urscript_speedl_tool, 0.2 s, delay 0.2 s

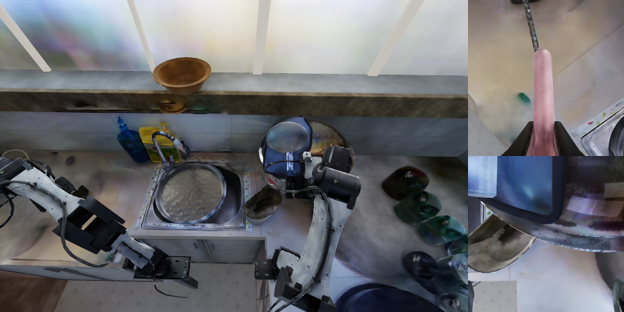R 230 573 313, -1 88 47, 100 2 -2, 98. L -593 646 304, -20 96 19, 61 -3 79, 14. Camera 887, 0 79 62, 100 0 0

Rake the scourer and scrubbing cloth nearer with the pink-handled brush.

speedl(in_tool([0.000, 0.000, 0.000, 0.00, 0.00, 0.00]), a=5) # right
rq_move(0) # right
speedl(in_tool([-0.025, -0.001, -0.005, 0.01, 0.00, -0.01]), a=5) # left
rq_move(255) # left
